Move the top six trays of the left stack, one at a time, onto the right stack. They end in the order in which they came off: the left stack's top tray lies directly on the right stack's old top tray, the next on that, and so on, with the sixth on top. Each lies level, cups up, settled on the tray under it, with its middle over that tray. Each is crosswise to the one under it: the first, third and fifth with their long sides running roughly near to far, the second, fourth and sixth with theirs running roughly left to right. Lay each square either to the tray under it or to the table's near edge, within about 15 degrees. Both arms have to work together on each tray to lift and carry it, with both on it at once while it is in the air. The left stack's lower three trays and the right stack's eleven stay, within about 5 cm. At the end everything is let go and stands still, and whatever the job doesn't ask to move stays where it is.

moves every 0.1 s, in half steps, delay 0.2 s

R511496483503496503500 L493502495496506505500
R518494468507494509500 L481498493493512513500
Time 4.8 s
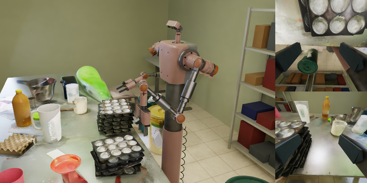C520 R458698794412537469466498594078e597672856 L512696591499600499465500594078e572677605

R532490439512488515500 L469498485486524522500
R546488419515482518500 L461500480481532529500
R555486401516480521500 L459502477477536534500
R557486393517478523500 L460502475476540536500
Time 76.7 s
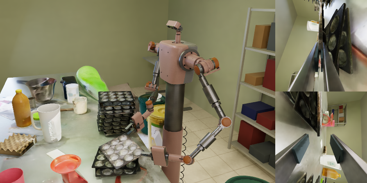C520 R483731656436524427478403488042e547689788 L511734591410513541519597511003e638673583

R483504481501500503460
R494500494501500503460
R497500501500500500477
hold
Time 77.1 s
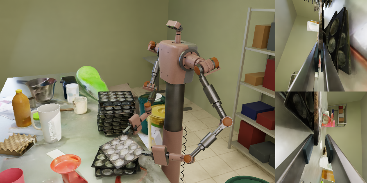C520 R479732651436524427479403487013e543687782 L511734592410513541520597512003e640673583

hold
hold
hold
hold
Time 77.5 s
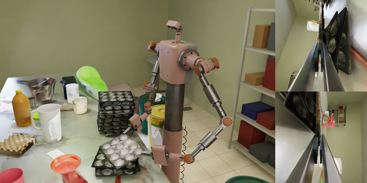C520 R479732651436524427479403487003e543687781 L511733592410513541520597513003e640673583

hold
hold
R500482500 L500480500
R502462501 L501462503
R503446514499502504498 L504444512
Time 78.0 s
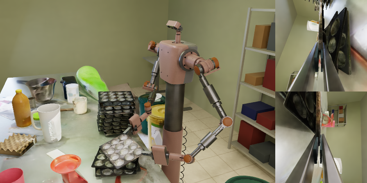C520 R479732651436524427479403487003e543687782 L511733592410514541521597513003e640672583

R506438525 L506436524497502503498
R516428544497504503498e513522560 L512426543497504503498
R521420561497504503498e505522574 L516418557499506504498
R527416567497504503498 L517414566499506504498
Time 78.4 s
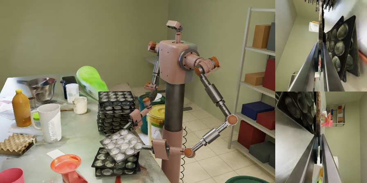C520 R480721654435522427480403488003e547689788 L512722595410514541520597512003e647668581

R526414569497504503498 L517414566499506504498
R526414569499504504498 L517412566498506506498
R524412568499504504498 L518412564498506506498
R527412567497504503498e506506553 L518412564499506504498
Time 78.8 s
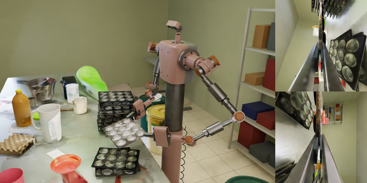C520 R485704668432520429482402490003e550693801 L515705608411512544518598510003e656662580

R527414567497504503498e508504550 L517412566499506504498
R524420570498504506498 L514418569498506506498
R522420576496506505498 L510418574498506506498
R513432589496506505498 L501432585498506506498
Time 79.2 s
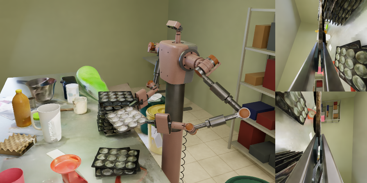C520 R490686682429517431484402491003e553694812 L518687620412510547516598509003e662657579

R504446601498508506498 L492446595498508506498
R496464618497510508498 L476462615497510509498
R488478629497510509498 L462478623496512511498
R482490634498510512498 L456488629496512511498
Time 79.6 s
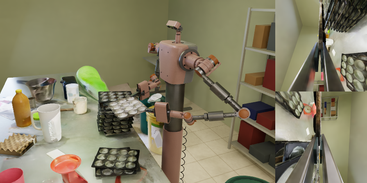C520 R492674701425514435487401494003e557693826 L517675638415508551513599506003e659659579

R479496635498510512498e553460625 L452494627496512511498
R477500634499510510498e561448620 L451496631497512509498
R477502636499512510498 L449496630497512509498
R470502632499512510498 L443496628498514512498
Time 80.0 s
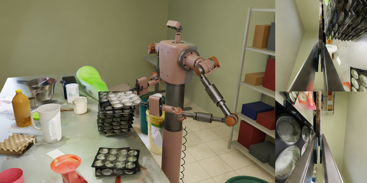C520 R489672724421507440494400497003e563689848 L509673660418504557506600503003e646671584

R466506626500510511498 L438500625499512510498
R460506611501510509498 L435502611497510509498
R458508600501508509498 L436504600499510508498
R463506574502506507498e505462544 L444504573499508508498
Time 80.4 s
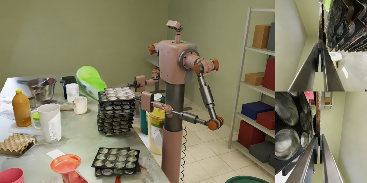C520 R482673754415500447501400500003e572675870 L496673688423499564499600501003e622683593

R470506553501504504498e510474527 L455504554498506506498
R484504528 L477502528
R495502509 L495500509
hold
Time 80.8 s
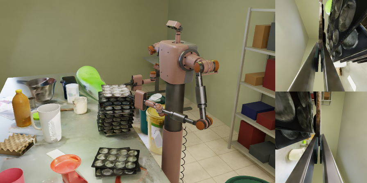C520 R475674768413496451505400500003e573668879 L486675702427496568495600500003e608687602

hold
R501512498 L501516503
R503528499 L501532503
R503538499502500501498 L502544501
R502544501 L502544501502500501498
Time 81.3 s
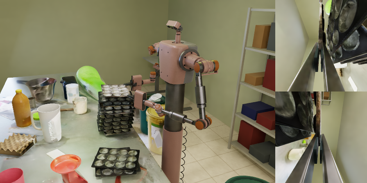C520 R474675769413496451505400500003e573668880 L486676702427496568495600500003e608688604

R502536501 L500538500
R502528501e510506489 L500530500
R500512500502502501528e512504490 L502516501500500500528
R501506498500502500528 L500506500500500500528
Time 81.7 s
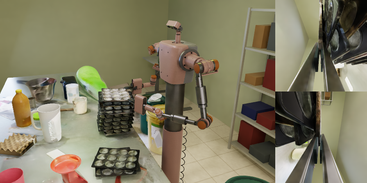C520 R475683769413496451505400499003e572669879 L486684702427496568495600501003e612690610

R500502500500500500513 L500502500501500498513
hold
hold
hold
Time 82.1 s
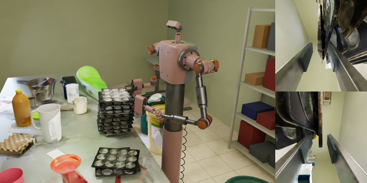C520 R475684768413495451505400500030e573669878 L486685702427495568494600500030e613691611

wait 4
R523500513 L519502483
R548502526 L538502465
R554500528 L539514433497500497500
R551492525 L531524413494500492500
R546484521502500501511 L520536386488498487489
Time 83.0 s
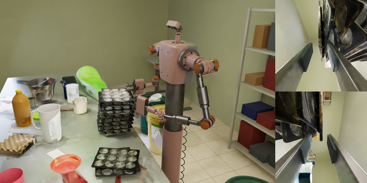C520 R481684771413496451505400500030e575666881 L491686698427496569494600500030e617689607

R543480517500500500511 L515540369485498484489
R537478515500500500509e528468516 L509542361485498484490
R533480514500500500506e531468513 L509544363485498484493
R527486514501500498505 L504546363485498484493
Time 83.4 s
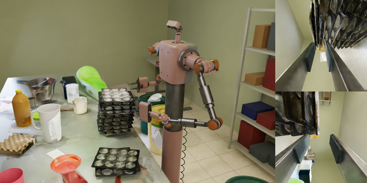C520 R489681775413495451506400500040e578660886 L495692678427506568503600493021e623681590

R520488509 L502548363484498486495
R511492506 L499548366486498486500
R504496501 L496550363486498485500
L492550361485498484500
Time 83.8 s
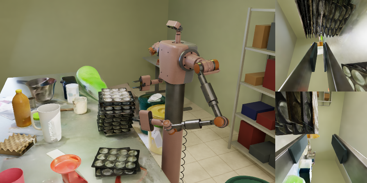C520 R495678777413496450504400500049e582654888 L496701651428521566514598484011e625667571

Re517498493 L492552361485498484500
Re520496492 L494552364485498484500
L494550364486498485500
L494550364486498485500
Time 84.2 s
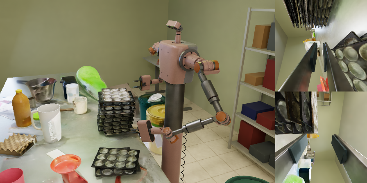C520 R495677778413496451505400499049e583653889 L495712620431537562526593474011e622653560

L492550363486498485500
L492548363486498486495
Re520496492 L492548363486498486495
Re520496492 L493548366486498485500
